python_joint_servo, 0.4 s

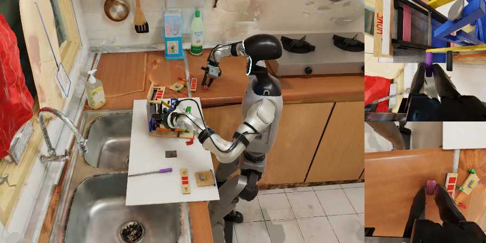R joints -59 -100 85 27 22 -39 55, 241 -340 35, 26 23 -94, 95 8 29, 16. L joints -42 48 -35 -10 15 22 -33, 405 78 116, 77 -47 -43, -50 -3 -87, 12. Camera 143 1033 919, 12 -76 -64, -99 -16 0
right.servo_j([-1.038, -1.740, 1.492, 0.478, 0.378, -0.680, 0.965])
right.gripper.move(0.016)
left.servo_j([-0.735, 0.836, -0.609, -0.174, 0.259, 0.381, -0.584])
left.gripper.move(0.012)

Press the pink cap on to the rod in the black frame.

right.servo_j([-1.081, -1.737, 1.454, 0.397, 0.376, -0.616, 0.939])
right.gripper.move(0.000)
left.gripper.move(0.000)
